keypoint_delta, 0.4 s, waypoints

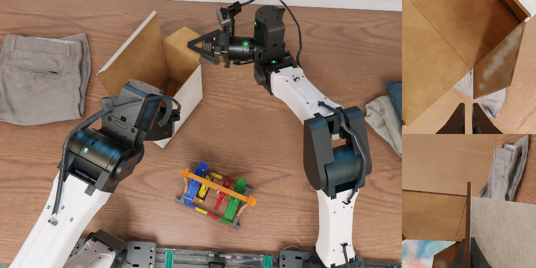R -21 713 437, -99 11 12, 13 98 16, 3. L -163 637 246, -26 74 62, -5 63 -77, 6. Camera 921, 0 96 30, 100 0 0

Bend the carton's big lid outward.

R500500500501504501499496499 L500484517536494519512502501
